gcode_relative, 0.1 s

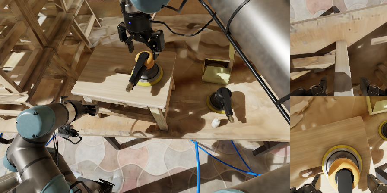R 479 141 356, 0 -1 -100, -26 -97 1, 87. L 345 377 171, 59 13 -80, 1 99 17, 65. Camera 77 -3 761, 50 21 -84, 22 -97 -11

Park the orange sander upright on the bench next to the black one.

T1 G91 G1 X0.1 Y-0.5 Z-6.2
T2 G91 G1 X0.0 Y0.0 Z0.0 A0.0 B0.0 C0.0 S65.6
